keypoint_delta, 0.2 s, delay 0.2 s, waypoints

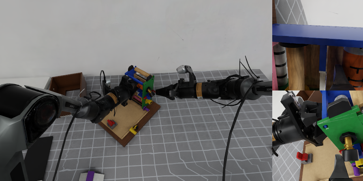R 83 448 385, -86 41 32, 51 59 63, 37. L -15 465 444, 65 19 74, 12 -98 14, 28. Camera 597, -2 75 66, 100 3 0

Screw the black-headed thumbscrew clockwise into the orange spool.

R493495488514527518518503519 L501500499494526499501472506
